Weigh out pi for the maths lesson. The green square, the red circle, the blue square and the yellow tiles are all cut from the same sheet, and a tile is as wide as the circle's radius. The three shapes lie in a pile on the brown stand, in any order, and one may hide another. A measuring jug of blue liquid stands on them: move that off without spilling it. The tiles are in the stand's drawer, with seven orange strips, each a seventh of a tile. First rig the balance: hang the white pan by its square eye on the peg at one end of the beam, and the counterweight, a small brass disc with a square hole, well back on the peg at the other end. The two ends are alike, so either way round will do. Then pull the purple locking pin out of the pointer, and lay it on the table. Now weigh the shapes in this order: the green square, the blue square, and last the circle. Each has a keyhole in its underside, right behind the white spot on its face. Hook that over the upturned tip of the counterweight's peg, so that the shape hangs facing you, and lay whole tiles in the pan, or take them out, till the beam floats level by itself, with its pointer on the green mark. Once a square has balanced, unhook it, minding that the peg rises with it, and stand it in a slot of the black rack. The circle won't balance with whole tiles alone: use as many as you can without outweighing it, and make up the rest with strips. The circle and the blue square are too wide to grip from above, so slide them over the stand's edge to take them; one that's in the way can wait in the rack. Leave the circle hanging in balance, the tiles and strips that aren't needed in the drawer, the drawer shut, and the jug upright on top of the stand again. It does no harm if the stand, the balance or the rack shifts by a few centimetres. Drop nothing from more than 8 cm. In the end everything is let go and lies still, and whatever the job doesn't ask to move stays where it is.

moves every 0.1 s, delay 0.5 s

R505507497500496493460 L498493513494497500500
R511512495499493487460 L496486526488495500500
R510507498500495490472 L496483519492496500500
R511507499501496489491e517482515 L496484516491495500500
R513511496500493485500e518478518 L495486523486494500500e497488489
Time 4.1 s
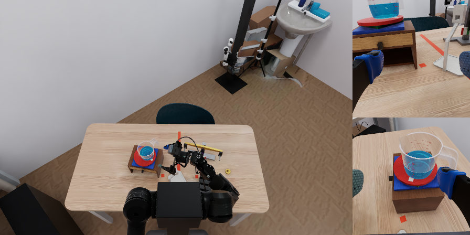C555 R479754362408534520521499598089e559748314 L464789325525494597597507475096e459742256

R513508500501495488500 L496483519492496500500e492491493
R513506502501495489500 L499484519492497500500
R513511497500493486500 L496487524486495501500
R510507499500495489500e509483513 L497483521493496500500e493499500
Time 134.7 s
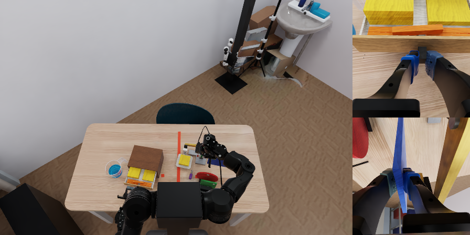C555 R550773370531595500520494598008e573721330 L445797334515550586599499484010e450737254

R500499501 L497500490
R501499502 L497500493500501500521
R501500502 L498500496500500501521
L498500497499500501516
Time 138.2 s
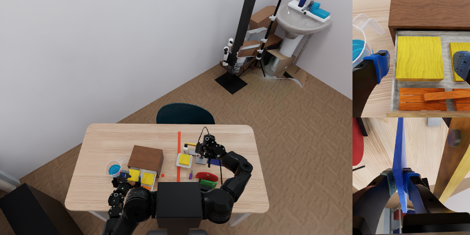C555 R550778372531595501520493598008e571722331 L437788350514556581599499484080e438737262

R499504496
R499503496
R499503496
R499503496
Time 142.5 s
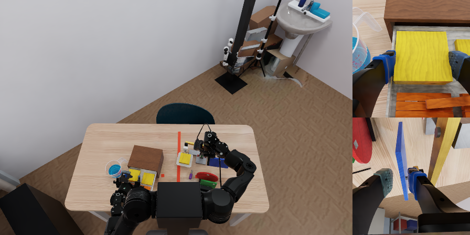C555 R546769372522598502520494598021e573719330 L438793352514556582599499484063e439740265

hold
L500494500
L500488500
L500473500
L499463499
L513473503
L528489506500502502490
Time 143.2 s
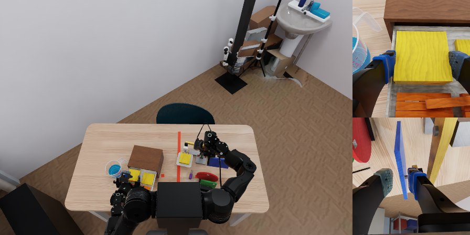C555 R546769372522598502520493598021e573719330 L438792352514556582599498484063e439739264

L538498507499503500490
L524496508
L524494509
L530495510501501500490
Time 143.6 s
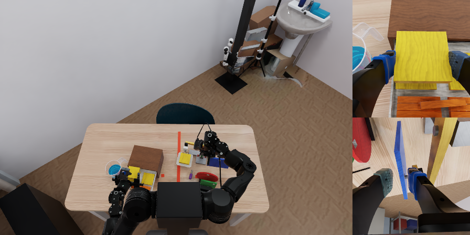C555 R546769372522598502520493598021e573719330 L439782353513555582599500485063e439738262

L540494512501503499490
L524494510
L524494510
L530496510501501500490
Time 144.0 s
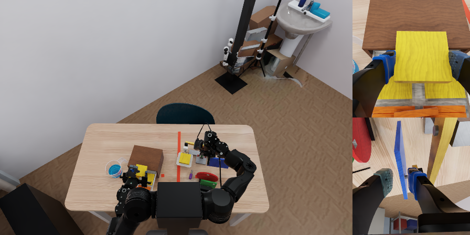C555 R546769372522598502521493598021e573719330 L451782355514558580598500482063e442741264

L540495512501503499490
L524494510
L524496510
L529501511501501500490
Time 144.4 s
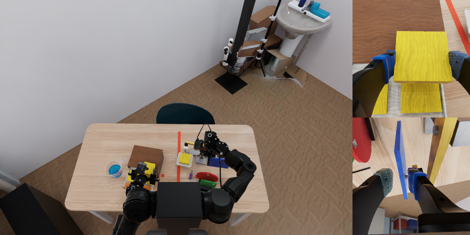C555 R546769372522598502521493598021e573719330 L462782358516558580598501480063e445745267

L539502512501503499490
L524500510
L523502510
L527508511501500499490
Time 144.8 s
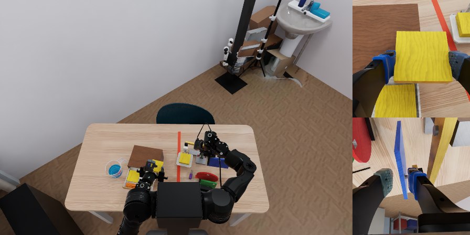C555 R546769372522598502521493598021e573719330 L473781362517557580598501478063e450749271

L537510512500502498490
L523504510e504505516
L522505511502501499490e502504518
L524511513502502500490
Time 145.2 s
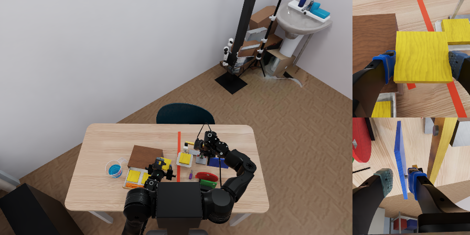C555 R546769372522598502521493598021e573719330 L484784365519557580597501476063e456752276

L528516512
L521507510
L518504508501501499490e502502517
L515505508e498501518
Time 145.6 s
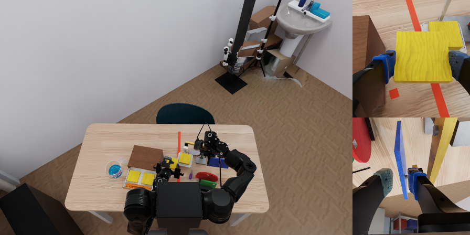C555 R546769372522598502521493598021e573719330 L494788369521557580597500474063e460754281

L514506508
L510505508502501501490
L510503506
L509502504e498500512
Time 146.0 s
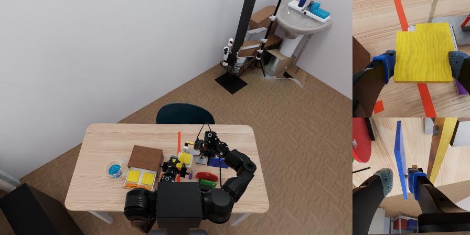C555 R546769372522598502521493598021e573719330 L502792372522557579596498474063e463755287

L508502504e496500513
L506502505
L503502506
L505502504500500500490
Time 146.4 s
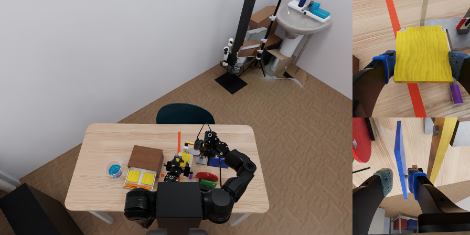C555 R546769372522598502521493598021e573719330 L507795374524556579596499472063e463755292

L505500503
L502498502e496499506
L500498502e495499505
L499498502
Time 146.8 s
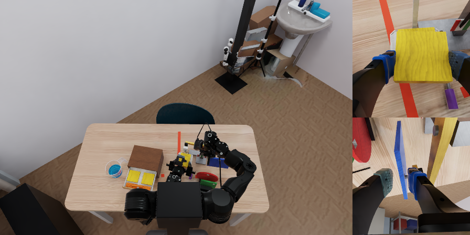C555 R546769372522598502521493598021e573719330 L509797375524556579596500471063e464755295

L498499502
L498499501
L498499501
hold
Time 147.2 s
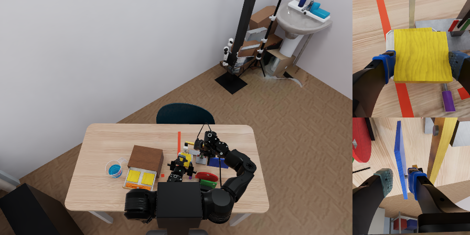C555 R546769372522598502521493598021e573719330 L511797375525557579596499471063e464755296

hold
hold
hold
hold
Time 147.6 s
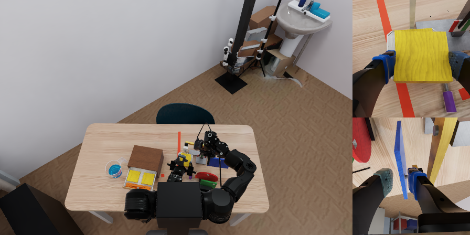C555 R546769372522598502521493598021e573719330 L510797375524556579596499471063e463755297

hold
L501502505
L501503510500501499490
L501502508
L501500509
L502501509e498498513
L502502509e497497515
L501500506
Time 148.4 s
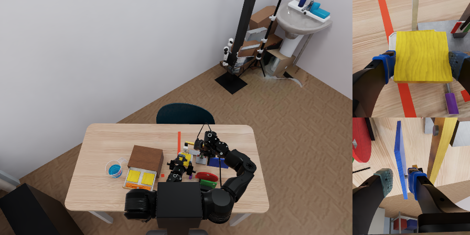C555 R546769372522598502521493598021e573719330 L510798377525556579596500470063e463755298

L498502504
L499505502
L500507501
L501507500
